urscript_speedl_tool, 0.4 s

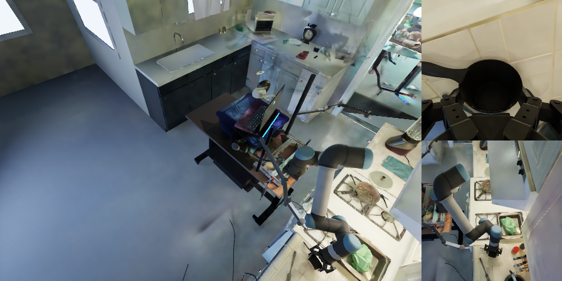R 607 1366 218, -33 93 -15, 42 1 -91, 71. Camera 1412, 0 77 64, 100 0 0

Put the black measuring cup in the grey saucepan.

speedl(in_tool([-0.015, 0.000, -0.015, 0.00, 1.02, 0.00]), a=5)
rq_move(160)
